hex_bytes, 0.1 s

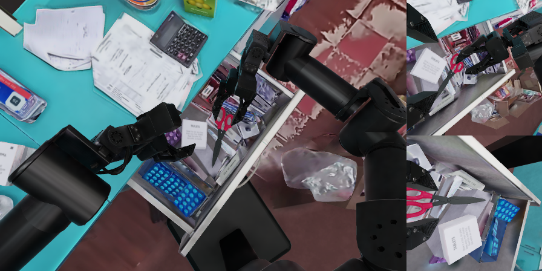R 74 806 158, -27 75 -60, -95 -9 30, 48. L -40 661 100, 54 80 25, 41 0 -91, 83. Camera 753, 1 99 13, 100 -1 0

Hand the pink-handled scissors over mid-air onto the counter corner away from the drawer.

7E98058BC7CB80A802858800800800800800800305
